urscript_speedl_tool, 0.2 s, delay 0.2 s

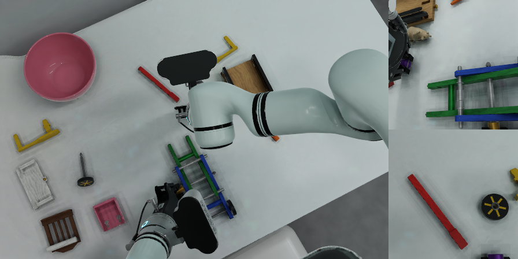R 3 936 274, -7 94 34, 98 0 21, 16. L -36 923 94, 15 84 51, 40 42 -81, 12. Camera 949, 0 97 23, 100 0 0

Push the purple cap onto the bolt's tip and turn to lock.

speedl(in_tool([0.000, 0.000, 0.000, 0.00, 0.00, 0.00]), a=5) # right
rq_move(255) # right
speedl(in_tool([0.003, 0.000, 0.000, 0.00, 0.00, 0.00]), a=5) # left
rq_move(148) # left
